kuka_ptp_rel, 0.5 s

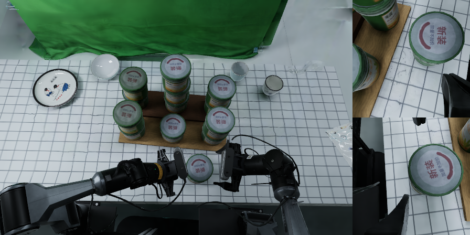R joints -4 65 -34 34 62 -105, 167 -181 130, 8 57 -82, 100 -9 3, 97. L joints -65 85 -54 -2 31 12, 144 -43 130, 17 -51 -84, -96 -27 -4, 0. Camera 12 -29 938, 38 0 -93, 4 -100 2

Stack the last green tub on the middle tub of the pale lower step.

R: PTP_REL {A1 -1.08, A2 0.12, A3 0.99, A4 0.40, A5 -0.37, A6 -0.91}
R: GRIP(98.8)
L: PTP_REL {A1 -0.99, A2 0.04, A3 1.17, A4 0.61, A5 -1.62, A6 -0.81}
